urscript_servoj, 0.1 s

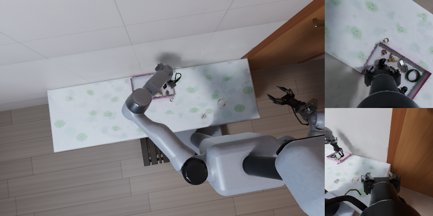R joints -120 58 82 114 31 -20 -51, 288 -438 231, 71 33 -62, 40 -92 -3, 88. L joints 152 56 -76 -78 2 -12 44, 485 236 42, 0 1 -100, -53 85 1, 26. Camera 212 297 1284, 8 -2 -100, -17 -99 0
servoj([-2.0946, 1.0038, 1.4398, 1.9871, 0.5350, -0.3562, -0.8857]) # right
rq_move(0) # right
servoj([2.6560, 0.9801, -1.3332, -1.3697, 0.0426, -0.2134, 0.7667]) # left
rq_move(179) # left

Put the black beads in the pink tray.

servoj([2.6708, 0.9841, -1.3321, -1.3576, 0.0445, -0.2091, 0.7575]) # left
rq_move(191) # left
